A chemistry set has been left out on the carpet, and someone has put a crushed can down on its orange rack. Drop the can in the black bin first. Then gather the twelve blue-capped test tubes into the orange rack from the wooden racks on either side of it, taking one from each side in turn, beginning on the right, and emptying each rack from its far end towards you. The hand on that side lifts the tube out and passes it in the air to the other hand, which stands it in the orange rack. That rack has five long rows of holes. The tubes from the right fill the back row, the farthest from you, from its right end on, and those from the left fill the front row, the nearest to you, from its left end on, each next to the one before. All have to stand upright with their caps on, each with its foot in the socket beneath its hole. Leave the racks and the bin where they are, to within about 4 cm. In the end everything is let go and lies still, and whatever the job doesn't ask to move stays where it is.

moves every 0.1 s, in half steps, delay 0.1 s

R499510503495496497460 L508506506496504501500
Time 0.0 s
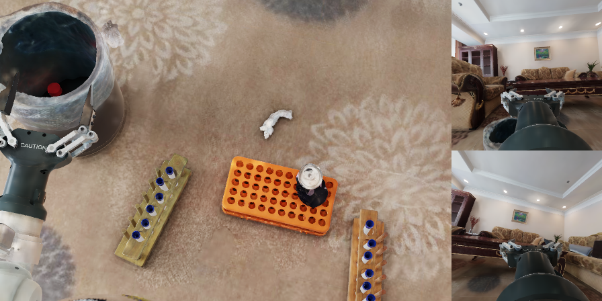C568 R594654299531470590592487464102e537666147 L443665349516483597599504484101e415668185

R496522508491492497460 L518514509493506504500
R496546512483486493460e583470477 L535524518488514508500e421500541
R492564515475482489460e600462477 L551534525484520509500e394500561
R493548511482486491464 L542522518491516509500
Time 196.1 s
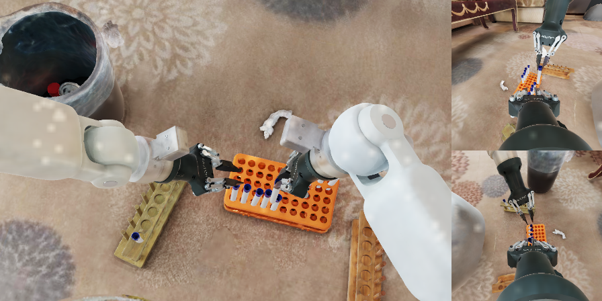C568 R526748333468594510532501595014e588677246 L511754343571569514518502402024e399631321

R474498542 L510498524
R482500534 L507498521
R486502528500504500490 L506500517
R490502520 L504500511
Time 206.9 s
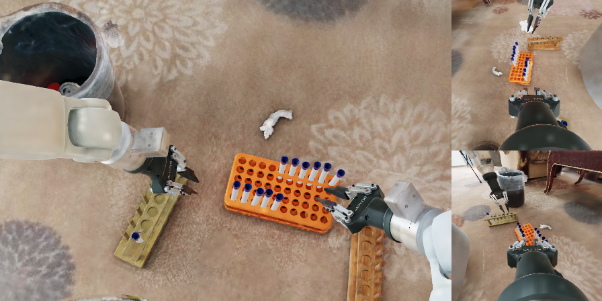C568 R546755330447571546566501575024e581688207 L489766340553585498489504401024e395630318

L454494463501510508500
L439496455501510508500
L465498470499506504500e473494482
L466498469499506504500e475496481
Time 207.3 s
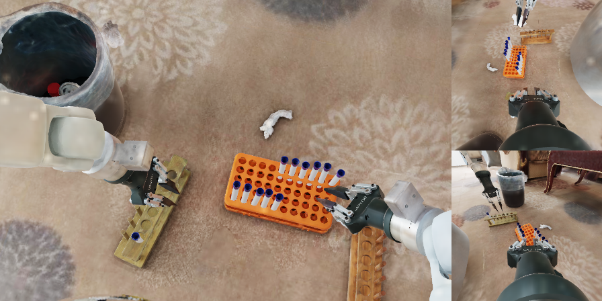C568 R546755330447571546566501575024e581688207 L480766334548587496484505401024e390627315

L456496464500510506500
L441498454499510509500
L466498469500506506500
L472502473499506504500
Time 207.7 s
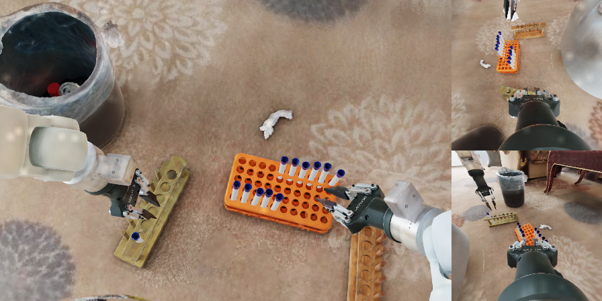C568 R546755330447571546566501575024e581688207 L469766327543590493477504403024e384625311

L470504474499508504500
L463508472499506504500
L473504475499506504500
L481502481
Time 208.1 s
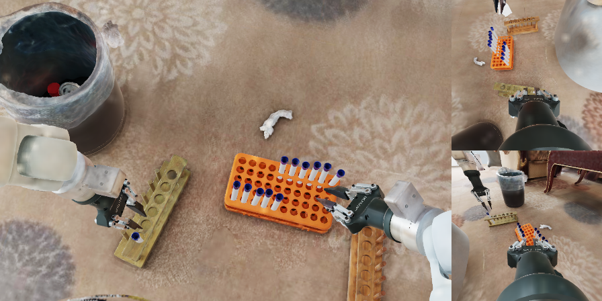C568 R546755330447571546566501575024e581688207 L463768322539592492473503404024e382624309

L487502485501504502500e487502487
L487502487e490504489
L492502488499502503500
L492502490
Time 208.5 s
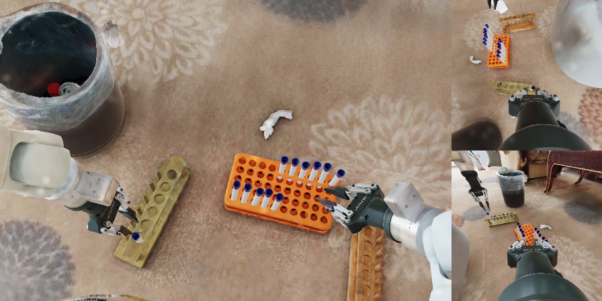C568 R546755330447571546566501575024e581688207 L459768320537592491471503404024e380624308

L492502490
L490502489500502500500
L492502490
L497500492
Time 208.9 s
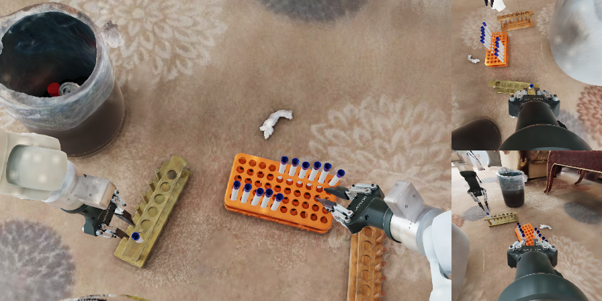C568 R546755330447571546566501575024e581688207 L458769319536593491470503405024e380623307

L503500495
L501500496
L503500495
L503500497
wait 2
L505510496
L508518497
L508526499
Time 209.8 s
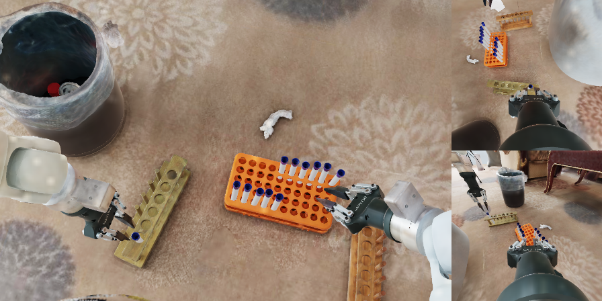C568 R546755330447571546566501575024e581688207 L458770317537593490469502405024e380624308

L509528503
L509526503
L508522504
L506512504501500502475
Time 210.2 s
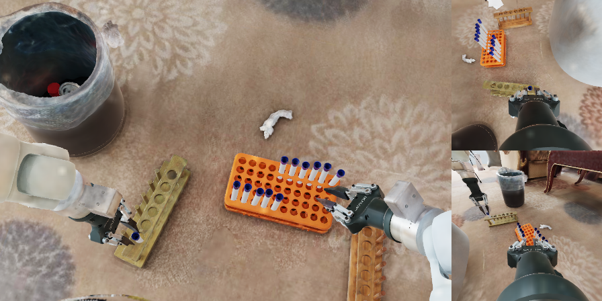C568 R546755330447571546566501575024e581688207 L459775316536593490469502405024e383628310

L504504505501500502475
L504500505500500500485
L501500504500500500486
L502484506502500499486
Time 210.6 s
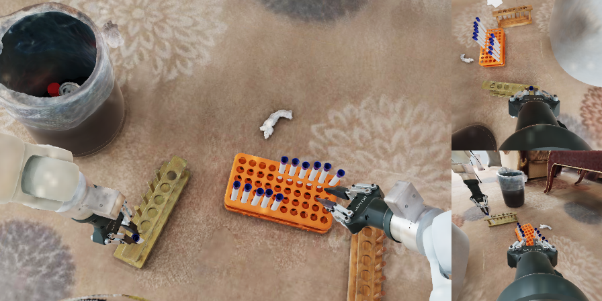C568 R546755330447571546566501575024e581688207 L460776316536593490469502405015e384628310

L501468504
L501444502
L502430499
L504440499
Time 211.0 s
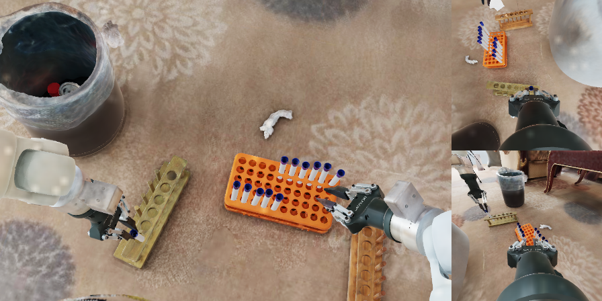C568 R546755330447571546566501575024e581688207 L460769317536593491469502405015e381624308

L505440496e465480465
L501432496e461478458
L507434502
L531446492
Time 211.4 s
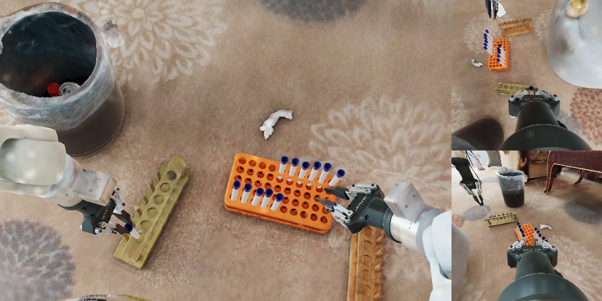C568 R546755330447571546566501575024e581688207 L460757317535593490469502405015e374619302

L549454482
L558458477
L566474489499500498490
L573490499
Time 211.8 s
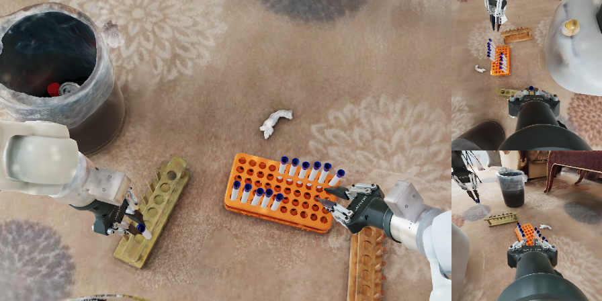C568 R546755330447571546566501575024e581688207 L466749314536593491470502405015e374617301

L579498503
L573500511
L569500523e549524540
L569500530502498499490
